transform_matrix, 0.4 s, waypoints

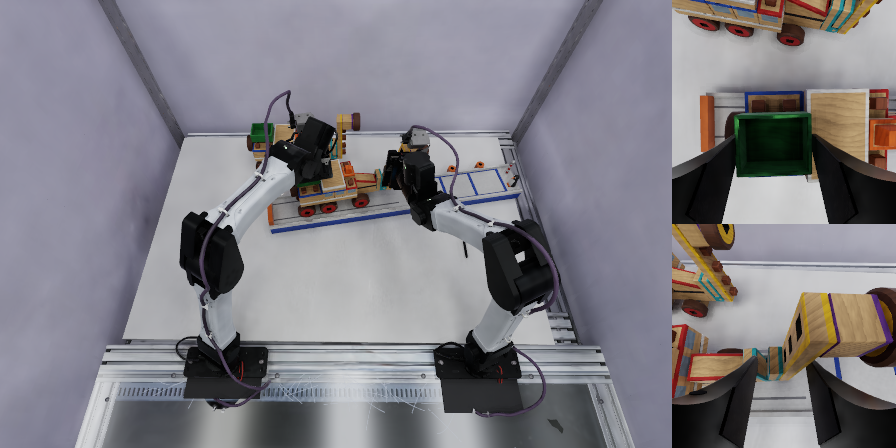R 478 -124 167, 93 16 -32, 13 -98 -12, 45. L 443 111 192, 69 12 -71, 18 -98 2, 67. Camera -173 15 960, 51 2 -86, 1 -100 -2
right matrix: 0.337 0.129 0.933 0.478 -0.069 -0.985 0.161 -0.124 0.939 -0.118 -0.323 0.167; gripper: 0.045
left matrix: 0.698 0.185 0.692 0.443 0.142 -0.983 0.119 0.111 0.702 0.015 -0.712 0.192; gripper: 0.067

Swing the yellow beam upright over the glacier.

right matrix: 0.334 0.159 0.929 0.475 -0.021 -0.984 0.175 -0.118 0.942 -0.078 -0.325 0.176; gripper: 0.046
